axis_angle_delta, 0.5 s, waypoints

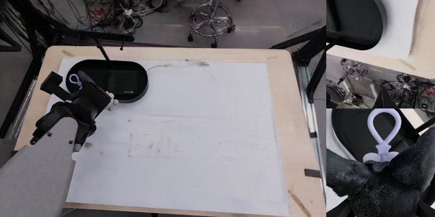R 515 -21 114, 14 62 -77, 91 24 35, 53. L 382 188 182, 43 1 -90, -79 49 -37, 0. Camera 620 -282 555, 12 31 -94, 89 -44 -3

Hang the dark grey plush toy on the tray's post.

right position: -4.5 3.9 0.1; rotation: 0.85 0.17 -0.50 30.3; gripper: 4.8
left rotation: 0.64 -0.48 0.60 0.1
